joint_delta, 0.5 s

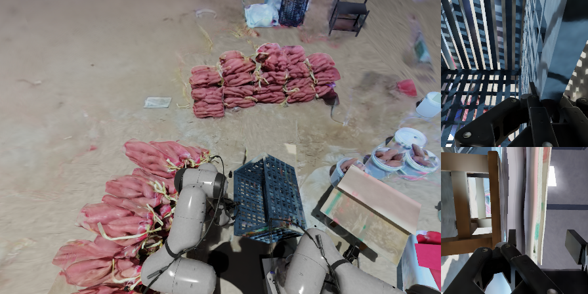R joints -128 70 13 -130 106 98 -113, 119 -667 270, 70 -72 0, 1 0 100, 63. L joints -14 64 -3 -118 -134 122 111, 450 -63 168, 38 -77 -52, 7 58 -81, 12. Camera -93 77 1508, 61 -3 -79, -7 -100 -1

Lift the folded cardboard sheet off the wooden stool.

R510498495500498495507499 L500500500500500500500488
